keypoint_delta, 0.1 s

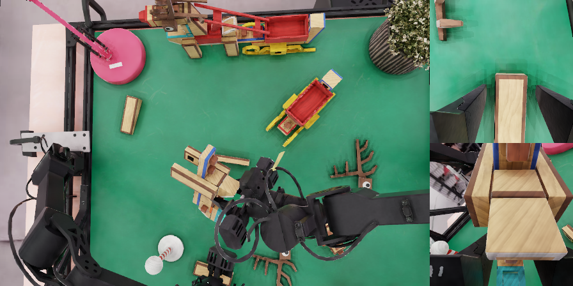R -78 646 -68, -88 45 16, 42 57 71, 31. L -86 799 -292, 25 97 -7, -26 0 -97, 49. Camera 822, -13 99 5, 99 13 0

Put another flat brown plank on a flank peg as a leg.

R500500500506509510494492490 L501504500501499505499500496
